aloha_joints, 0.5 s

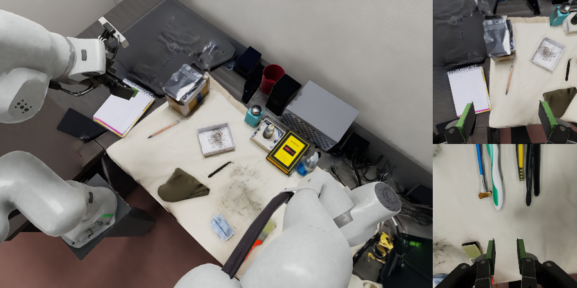R joints 56 22 -57 -133 24 128 -9, 455 -313 87, -22 1 -98, -16 -99 3, 33. L joints 4 -62 6 -161 2 124 11, 344 353 384, 44 -1 -90, -3 -100 -1, 87. Camera 224 -91 987, 24 22 -94, 67 -74 0
[0.074, -1.084, 0.109, -2.809, 0.031, 2.170, 0.187, 1.00, 0.973, 0.391, -0.998, -2.318, 0.426, 2.241, -0.164, 0.38]

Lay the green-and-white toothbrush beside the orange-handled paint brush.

[0.074, -1.084, 0.109, -2.809, 0.031, 2.170, 0.187, 1.00, 0.869, 0.488, -0.904, -2.210, 0.502, 2.204, -0.234, 0.38]
